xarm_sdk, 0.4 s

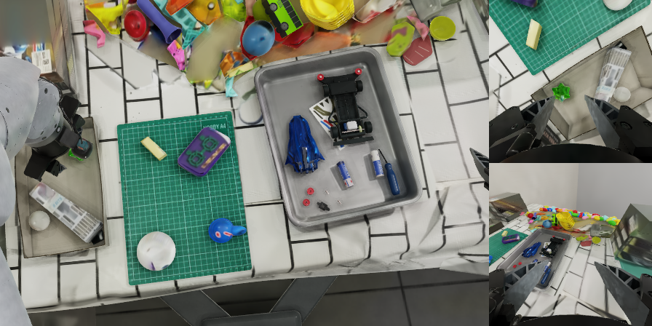R 356 -385 202, 74 34 -58, 40 -92 -2, 78. L 438 298 71, 0 0 -100, -88 47 0, 51. Camera 155 14 997, 24 -2 -97, -9 -100 0
right.set_servo_cartesian([355.6, -385.4, 201.7, -177.6, -54.3, 21.6])
right.set_gripper_position(850)
left.set_servo_cartesian([437.8, 297.8, 70.6, -180.0, 0.2, -117.8])
left.set_gripper_position(555)

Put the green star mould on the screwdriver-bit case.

left.set_servo_cartesian([459.0, 295.6, 65.0, -179.5, 0.0, -115.9])
